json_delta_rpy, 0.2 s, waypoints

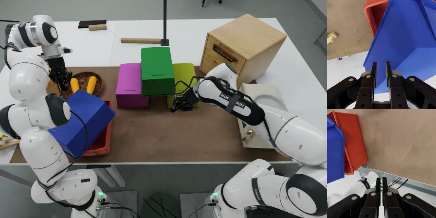R 344 -79 280, -5 65 -76, -13 -76 -64, 5. L 480 497 298, -54 -9 -84, -13 -97 19, 18. Camera -192 -17 1078, 56 -1 -83, -2 -100 0

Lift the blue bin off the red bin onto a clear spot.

{"right": {"position": {"x": -8.8, "y": 112.5, "z": -12.8}, "rotation": {"roll": 9.6, "pitch": 9.1, "yaw": 0.3}, "grip": 0.00}, "left": {"position": {"x": -13.5, "y": 16.1, "z": -15.0}, "rotation": {"roll": -9.8, "pitch": 6.6, "yaw": -5.1}, "grip": 0.00}}
